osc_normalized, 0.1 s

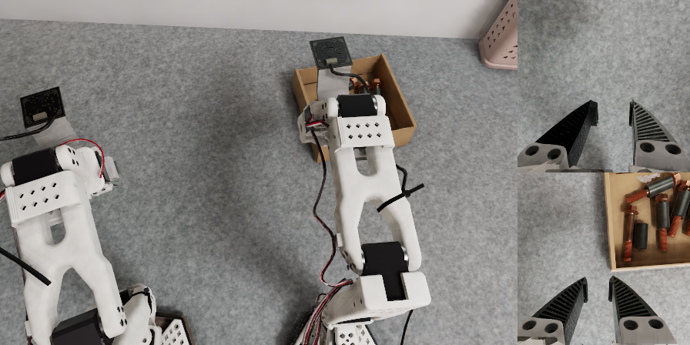R 253 -102 107, 37 4 -93, 16 -99 2, 20. L 174 179 116, 29 12 -95, 39 -92 0, 27. Camera -2 -6 557, 40 -2 -92, 1 -100 2

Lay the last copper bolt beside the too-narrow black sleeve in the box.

[-0.067, 0.026, 0.006, 0.007, 0.004, 0.023, 0.64, 0.000, 0.000, 0.000, 0.000, 0.000, 0.000, 0.49]
